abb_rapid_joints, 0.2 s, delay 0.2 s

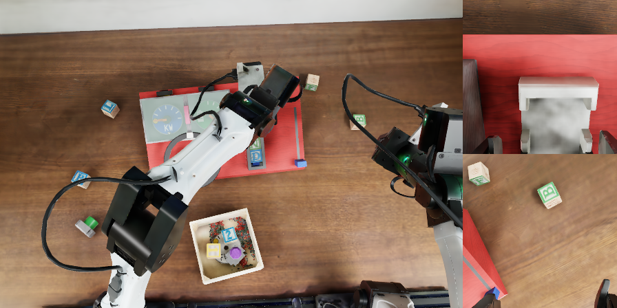R joints -7 62 62 -53 0 28, 288 -285 231, 60 -7 -80, -44 -86 -25, 50. L joints -40 120 100 -42 -24 -38, 440 -27 125, 58 4 -81, 10 -99 2, 51. Camera 34 36 895, 36 -2 -93, -4 -100 1
T_ROB_R: MoveAbsJ [-6.5,61.9,61.9,-53.4,0.4,27.5], vmax, fine, tool0;
T_ROB_R: g_MoveTo 49.8;
T_ROB_L: MoveAbsJ [-40.2,120.4,100.4,-41.7,-24.2,-37.7], vmax, fine, tool0;
T_ROB_L: g_MoveTo 50.8;

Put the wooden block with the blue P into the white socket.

T_ROB_R: g_MoveTo 49.6;
T_ROB_L: MoveAbsJ [-38.0,109.8,99.1,-49.6,-23.3,-33.4], vmax, fine, tool0;
T_ROB_L: g_MoveTo 51.7;
